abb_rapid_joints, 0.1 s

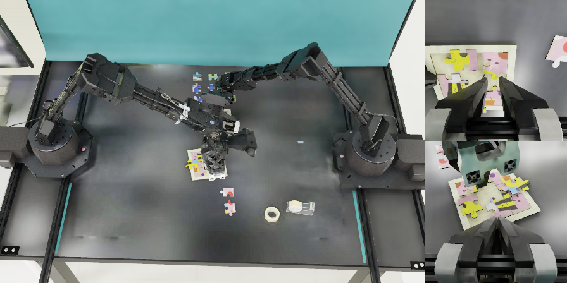R joints -28 49 -6 -117 -83 45, 41 10 15, -89 21 -41, 23 97 1, 0. L joints -5 34 -3 0 61 -15, -39 -2 18, 0 3 -100, -98 -18 -1, 13. Camera -773 -23 1254, 56 1 -83, 3 -100 0
T_ROB_R: MoveAbsJ [-28.2,49.5,-6.5,-116.9,-83.5,44.9], vmax, fine, tool0;
T_ROB_R: g_MoveTo 0.0;
T_ROB_L: MoveAbsJ [-5.2,34.4,-3.1,0.1,60.5,-15.3], vmax, fine, tool0;
T_ROB_L: g_MoveTo 12.7;

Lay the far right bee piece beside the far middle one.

T_ROB_R: MoveAbsJ [-28.4,50.0,-6.2,-117.9,-82.6,45.4], vmax, fine, tool0;
T_ROB_L: MoveAbsJ [-5.6,32.9,-2.7,0.4,60.4,-15.7], vmax, fine, tool0;
T_ROB_L: g_MoveTo 12.9;
